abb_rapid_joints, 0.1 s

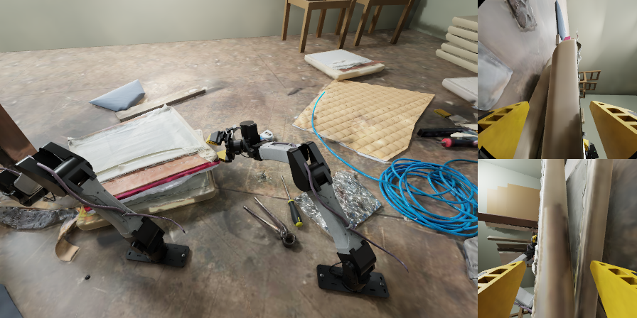R joints 41 146 115 11 -45 64, 424 211 127, 5 97 -23, 20 -23 -95, 89. L joints 81 124 83 -14 74 -28, 225 742 123, 97 2 -23, 23 -14 96, 88. Camera -306 -6 756, 73 10 -68, 14 -99 0
T_ROB_R: MoveAbsJ [40.7,146.1,115.2,11.4,-44.8,63.6], vmax, fine, tool0;
T_ROB_R: g_MoveTo 88.6;
T_ROB_L: MoveAbsJ [81.5,124.2,83.0,-13.6,74.5,-28.0], vmax, fine, tool0;
T_ROB_L: g_MoveTo 87.9;

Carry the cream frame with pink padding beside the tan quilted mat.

T_ROB_R: MoveAbsJ [43.9,149.6,121.6,9.2,-41.3,65.1], vmax, fine, tool0;
T_ROB_R: g_MoveTo 87.6;
T_ROB_L: MoveAbsJ [77.7,124.6,85.5,-22.3,74.8,-19.2], vmax, fine, tool0;
T_ROB_L: g_MoveTo 87.0;
